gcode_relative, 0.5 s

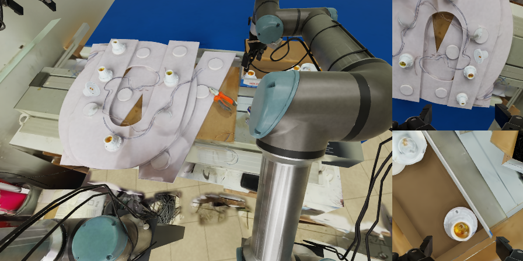R 766 -96 99, 0 0 -100, -83 56 0, 88. L 521 526 484, 41 9 -91, -22 98 0, 88. Camera 78 -7 752, 44 15 -89, 17 -98 -8

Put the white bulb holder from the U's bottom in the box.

T1 G91 G1 X-44.3 Y130.5 Z5.9 A0.0 B0.0 C1.8 S87.5
T2 G91 G1 X0.0 Y0.0 Z0.0 A0.0 B0.0 C0.0 S87.6
